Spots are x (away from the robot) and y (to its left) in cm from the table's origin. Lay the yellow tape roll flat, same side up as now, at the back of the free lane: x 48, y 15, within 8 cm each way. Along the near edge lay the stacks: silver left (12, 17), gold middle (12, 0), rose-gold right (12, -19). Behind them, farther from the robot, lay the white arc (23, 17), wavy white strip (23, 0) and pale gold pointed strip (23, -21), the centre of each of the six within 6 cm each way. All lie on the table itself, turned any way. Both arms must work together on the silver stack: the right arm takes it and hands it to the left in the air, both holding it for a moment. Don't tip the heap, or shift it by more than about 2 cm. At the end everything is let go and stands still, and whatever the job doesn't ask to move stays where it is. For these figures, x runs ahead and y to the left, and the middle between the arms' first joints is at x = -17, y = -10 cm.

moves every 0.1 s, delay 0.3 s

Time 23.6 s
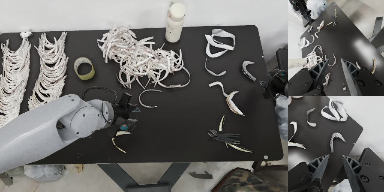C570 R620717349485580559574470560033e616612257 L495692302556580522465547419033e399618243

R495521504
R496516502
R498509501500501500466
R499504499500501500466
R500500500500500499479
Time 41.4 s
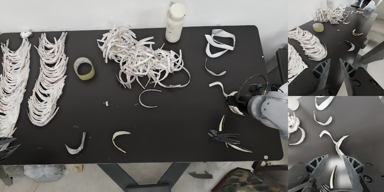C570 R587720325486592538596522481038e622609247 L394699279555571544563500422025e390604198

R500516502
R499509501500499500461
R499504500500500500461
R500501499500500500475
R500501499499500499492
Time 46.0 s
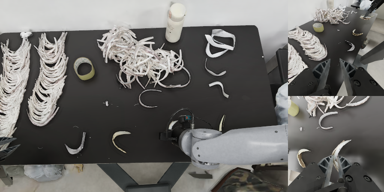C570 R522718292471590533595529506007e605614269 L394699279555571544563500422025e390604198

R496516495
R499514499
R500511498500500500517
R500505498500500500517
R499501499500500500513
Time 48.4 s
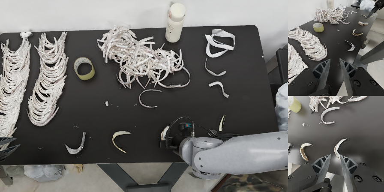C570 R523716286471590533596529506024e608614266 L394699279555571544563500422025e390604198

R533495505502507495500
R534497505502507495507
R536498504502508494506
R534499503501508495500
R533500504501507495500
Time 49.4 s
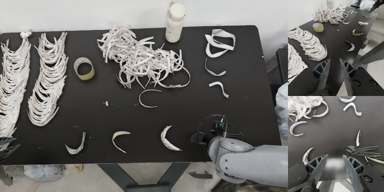C570 R557714291498591541598510484039e621610249 L394699279555571544563500422025e390604198

R522503503501504496500
R515502502501503497500
R512502502500503498500
R511502502500503498500
R511502502e503503493
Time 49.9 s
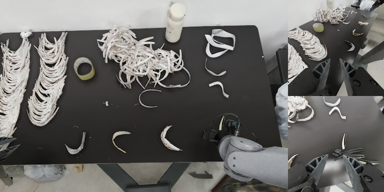C570 R568715292506590542597504477039e623610244 L394699279555571544563500422025e390604198

R509502501e503503493
R509503500500502499500
R507502501
R506501501500502499500
R507501501
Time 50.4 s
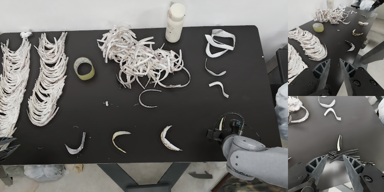C570 R572716293510590542597502474039e624610242 L394699279555571544563500422025e390604198

R506501501
R504501501
R502501501
hold
hold
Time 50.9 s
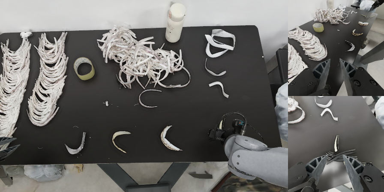C570 R575716293512590542596501472039e624610242 L394699279555571544563500422025e390604198

R504506510500501499500
R508512520
R509518527
R509522527501501500500
R507522520
R504522513
R502518507
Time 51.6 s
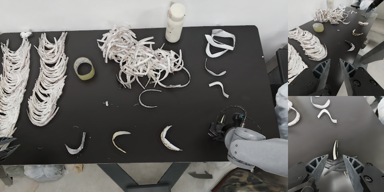C570 R578722301512590542596500470039e622611247 L394699279555571544563500422025e390604198

R501514505
R500507503500499500461
R499503501500499500461
R499500501500500500474
R500500501500500500487
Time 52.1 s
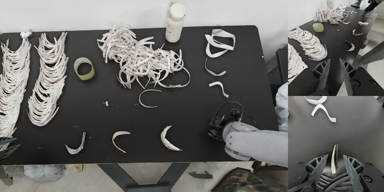C570 R580730306513590542595500470032e618614254 L394699279555571544563500422025e390604198

R500500500500500500487
R500500500500500500487
R500490501
R500480501
R500464502
R500454501
R500468503
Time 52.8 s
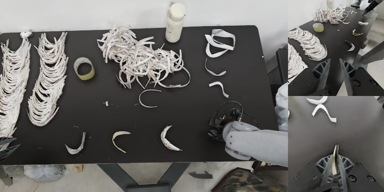C570 R580728306513590542596500471013e618613253 L394699279555571544563500422025e390604198

R500487504
R500498501
hold
hold
R486495503500498500490
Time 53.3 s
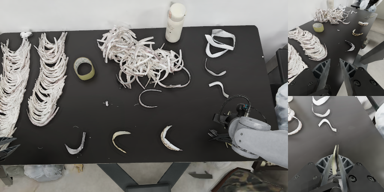C570 R580716306513590542596500471013e622609246 L394699279555571544563500422025e390604198

R472490506500497500490
R462488510500495500490
R461489510500494500490
R461490509500494500490
R475494505500496500490
R474498505501495500490
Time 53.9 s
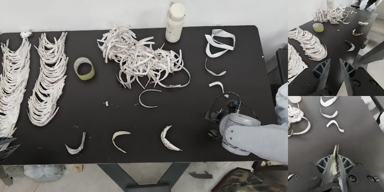C570 R570712308511590542597500474013e619608252 L394699279555571544563500422025e390604198

R469500505500495500490
R462500508500495500490
R476500506500497500490
R476505505500496500490
R471509506500496500490
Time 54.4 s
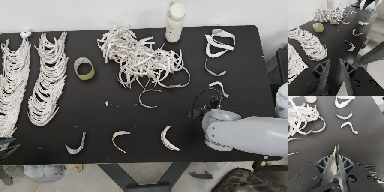C570 R555710311508590543598500481013e611608263 L394699279555571544563500422025e390604198

R463511508500495500490
R476508504500497500490
R478512504500496500490
R475519505500496500490
R470522506500495500490
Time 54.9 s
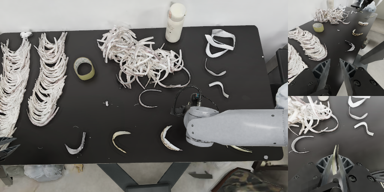C570 R541713314505590544599500488013e600610272 L394699279555571544563500422025e390604198

R477528503499497500490
R484533502
R493529500e488523503
R497521498e494517500
R499511498500500500516
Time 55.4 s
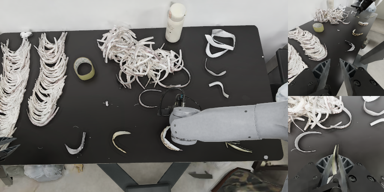C570 R530723316503590544600500493013e590617278 L394699279555571544563500422025e390604198

R498504499500500500516
R499501500500500500513
hold
hold
hold
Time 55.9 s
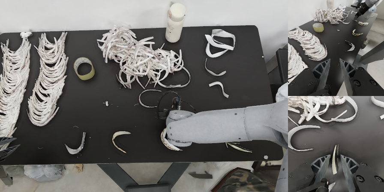C570 R529730316503590544600500493027e587622279 L394699279555571544563500422025e390604198

hold
R499492498
R499484495
R498469489
R498458483
R498470490
R499488499
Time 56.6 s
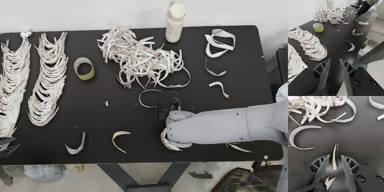C570 R529726314504590543600499493028e588620279 L394699279555571544563500422025e390604198

R501498501
hold
hold
R510497504500495500500
R519496509500489500500
